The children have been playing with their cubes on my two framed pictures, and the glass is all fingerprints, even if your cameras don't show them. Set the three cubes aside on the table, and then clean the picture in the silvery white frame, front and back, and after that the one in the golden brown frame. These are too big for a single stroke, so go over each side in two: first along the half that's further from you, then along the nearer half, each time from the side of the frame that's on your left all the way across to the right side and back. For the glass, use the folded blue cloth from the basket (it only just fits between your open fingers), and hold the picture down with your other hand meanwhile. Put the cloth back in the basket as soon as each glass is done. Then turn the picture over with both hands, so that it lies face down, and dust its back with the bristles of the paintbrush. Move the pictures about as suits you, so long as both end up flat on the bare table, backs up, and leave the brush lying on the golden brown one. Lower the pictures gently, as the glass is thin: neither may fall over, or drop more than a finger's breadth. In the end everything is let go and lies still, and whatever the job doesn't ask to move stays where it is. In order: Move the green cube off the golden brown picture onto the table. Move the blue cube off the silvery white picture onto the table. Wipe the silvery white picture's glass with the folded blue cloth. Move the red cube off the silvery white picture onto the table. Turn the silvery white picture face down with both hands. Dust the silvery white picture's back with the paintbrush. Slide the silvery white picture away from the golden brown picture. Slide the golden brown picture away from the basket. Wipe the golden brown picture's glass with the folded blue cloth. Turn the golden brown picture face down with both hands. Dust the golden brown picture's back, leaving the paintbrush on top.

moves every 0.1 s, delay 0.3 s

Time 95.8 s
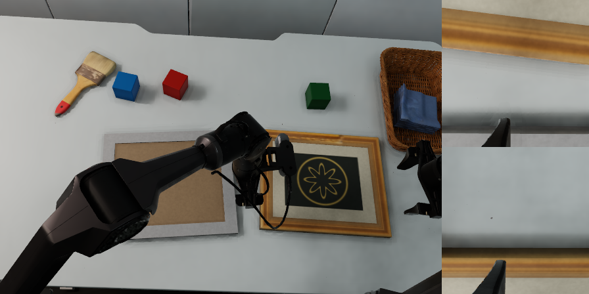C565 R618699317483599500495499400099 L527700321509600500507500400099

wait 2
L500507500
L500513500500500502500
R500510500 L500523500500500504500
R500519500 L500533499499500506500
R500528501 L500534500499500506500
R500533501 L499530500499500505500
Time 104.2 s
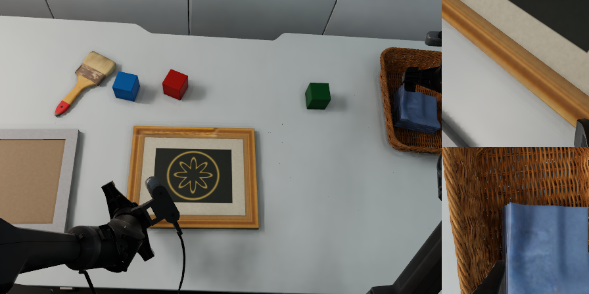C565 R636680374526591532596480479099 L466700302489588545549545425000

R499500503
R500499502
R500499502
R500499502
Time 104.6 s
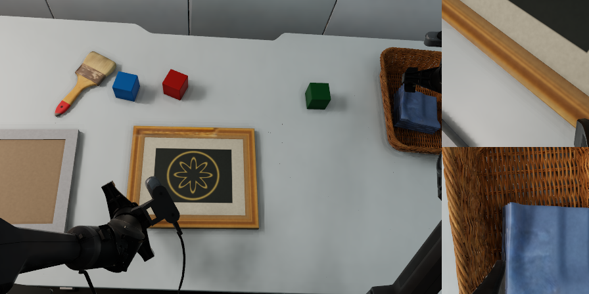C565 R636680374526591532596479480099 L466700302489588545549544425000

hold
hold
hold
R501508501
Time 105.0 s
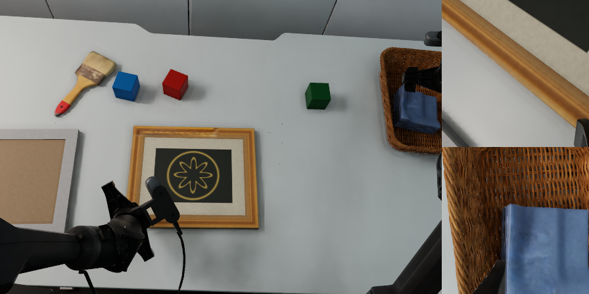C565 R636680375526591532596479481099 L466700302489588545549544425000

R502516501500502501500
R503530502
R503541500499503501500
R502543498499503501500
R502540497
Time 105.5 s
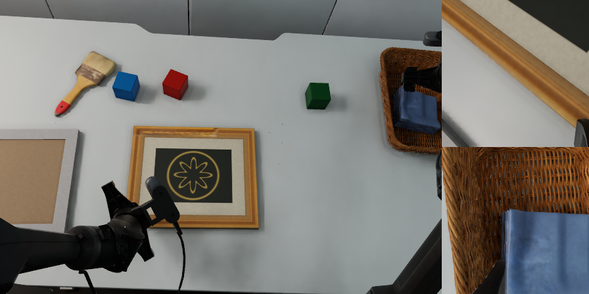C565 R637683376527590534596479481099 L466700302489588545549544425000

R507526496
R512515495
R512511494501501507500
R509512494503501514500
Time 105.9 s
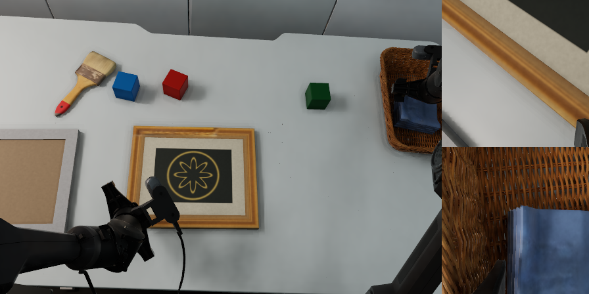C565 R637695376527591532596479480099 L466700302489588545549544425000

R504515497504501518500
R501516498504501519500
R499516498502501513500
R497516497500500508500
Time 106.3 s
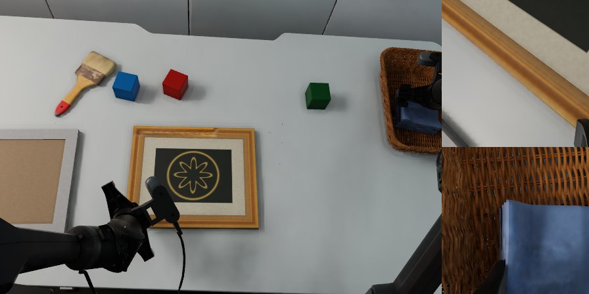C565 R641698375521592534597486479099 L466700302489588545549544425000

R496510498499500504500
R497505498
R498501499
R498500499
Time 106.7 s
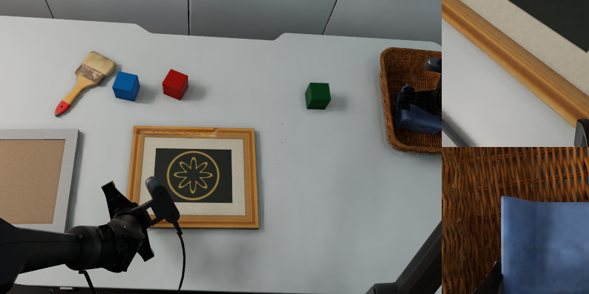C565 R641704375510593536598498479099 L466700302489588545549544425000

R498500499
R498500499
R498500499
hold
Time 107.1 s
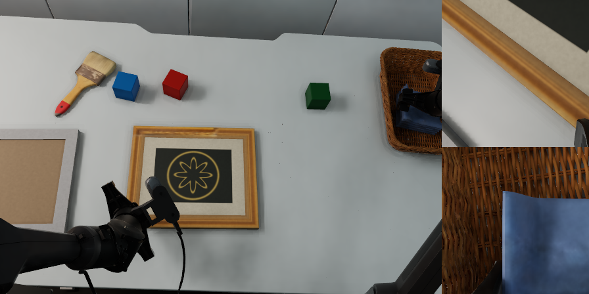C565 R641704375509593536598498479099 L466700302489588545549544425000

hold
hold
hold
hold
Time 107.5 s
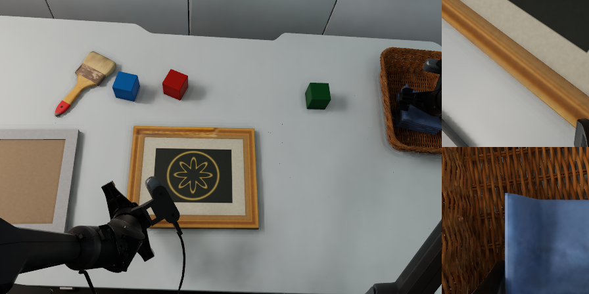C565 R641704375509593537598500478099 L466700302489588545549544425000

R500500500500500500460
R500500500500500500460
R500500500500500500460
R500500500500500500460
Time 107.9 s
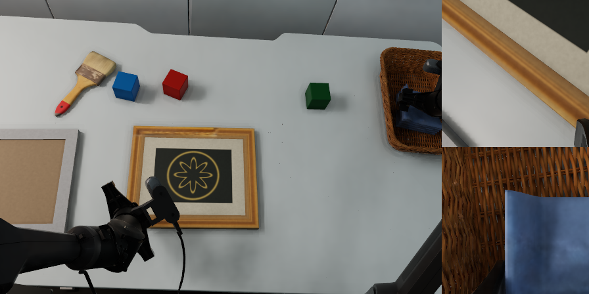C565 R641704375508593536598500478087 L466700302489588545549544425000

R500500500500500500460
R500491500
R500482500
R499459500
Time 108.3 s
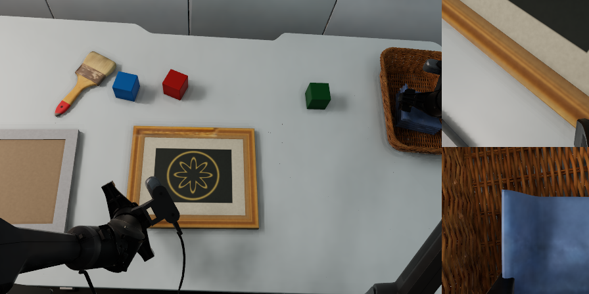C565 R641704375508593536598500478087 L466700302489588545549544425000

R499437502
R489429510503499498490
R477431516504498497490
R452448523503495498490
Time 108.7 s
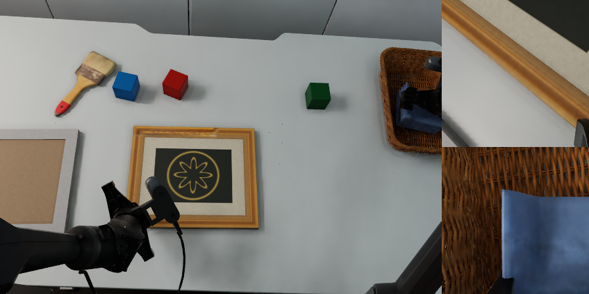C565 R640699374506594535598501479087 L466700302489588545549544425000

R428462529501492499490
R412475530500490500490
R407483527500490500490
R407490521500490500490
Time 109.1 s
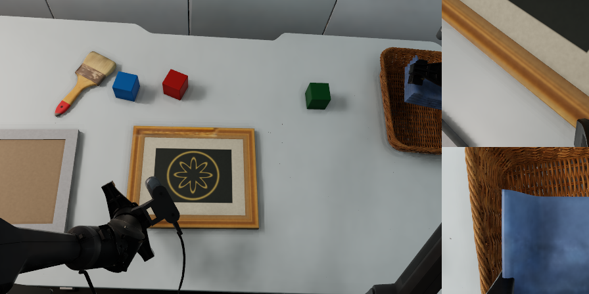C565 R632679380507592538598501481087 L466700302489588545549544425000

R408494517500491500490
R408498512500491499490
R407501508500491499490
R406505502499491499490
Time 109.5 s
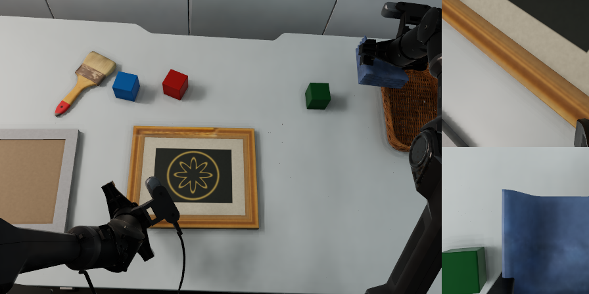C565 R601675388501593538600502494087 L466700302489588545549545425000

R406507498499491499490
R407508492499491499490
R408509488500491499490
R409510482500491499490
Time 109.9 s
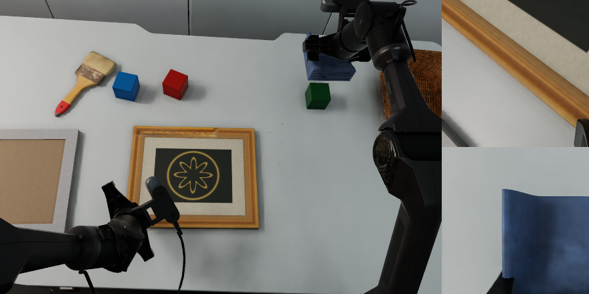C565 R566676390496593536600502506087 L466700302489588545549545425000

R410510479501491499490
R411511474501491499490
R411512471502491499490
R413513467503491500490
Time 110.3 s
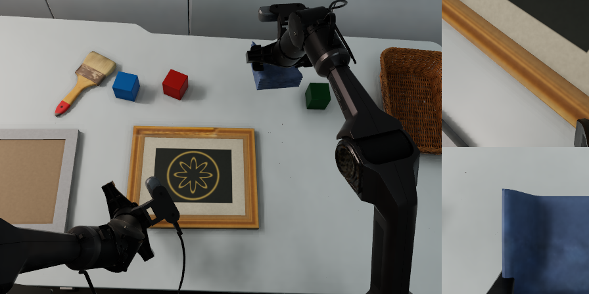C565 R539679385493594533599502516087 L466700302489588545549545425000

R414513464503491500490
R418515459504491500490
R420517454503491500490
R425518452504491501490
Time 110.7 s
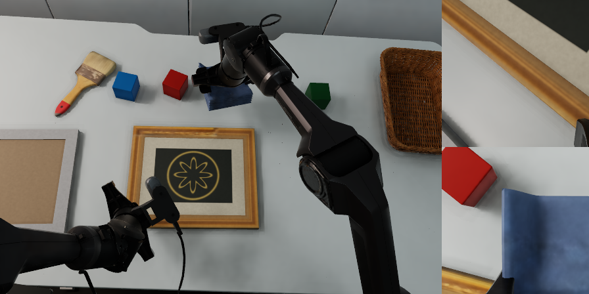C565 R511684374490595531596501527087 L466700302489588545549545425000

R428521449504492501490
R440520454504493501490
R451519460503494501490
R467513472503495500490
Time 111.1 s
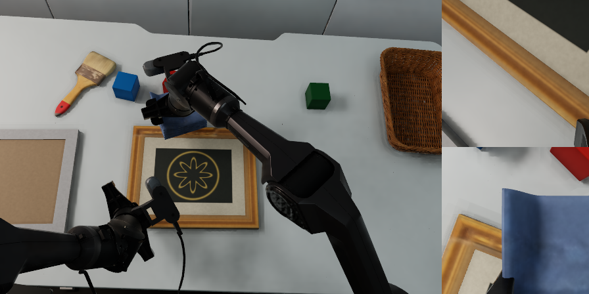C565 R485690358487594531593501537087 L466700302489588545549545425000

R478509483503497500490
R488504493503499501490
R493501499
R495499501
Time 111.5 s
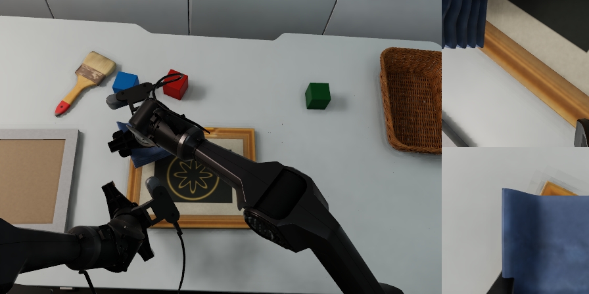C565 R470696344485594531590500543087 L466700302489588545549545425000

R496499501
R497499501
R497499500
R497498500
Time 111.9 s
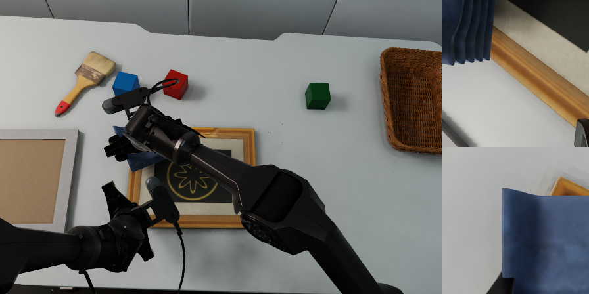C565 R469697343484594532590500543087 L466700302489588545549545425000

R497498500
R498497500
R499497500
R499498500
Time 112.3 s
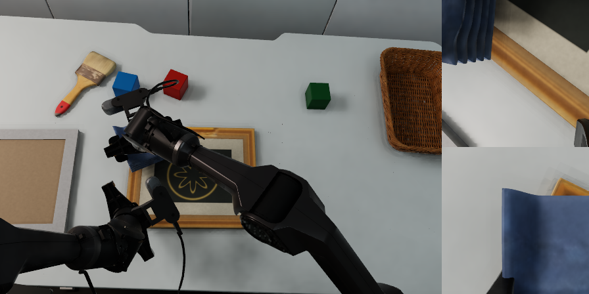C565 R469697343484593533590500544087 L466700302489588545549545425000

R500498500
hold
hold
hold
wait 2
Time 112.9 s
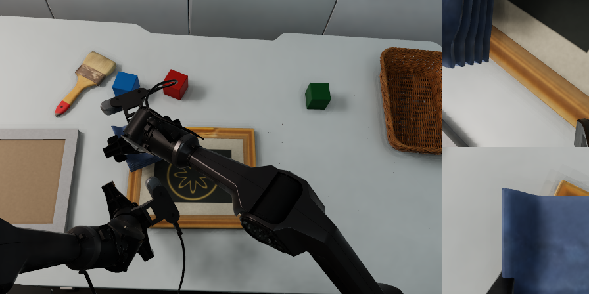C565 R468697343484593534590500544087 L466700302489588545549545425000

L500508500
L500516500
L500518500
L501516500
L502512501
